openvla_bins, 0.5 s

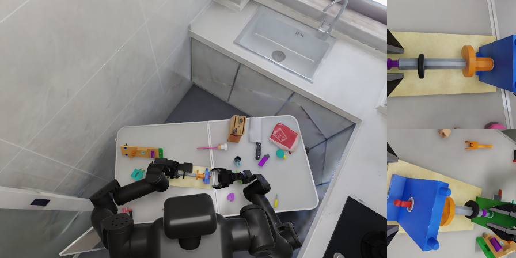R 111 290 1288, -73 21 65, -9 -97 22, 77. L -91 248 1258, 24 37 90, -9 93 -36, 26. Camera 1373, 0 -35 -93

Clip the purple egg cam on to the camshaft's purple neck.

150 151 114 158 170 75 135 128 128 128 128 128 128 62
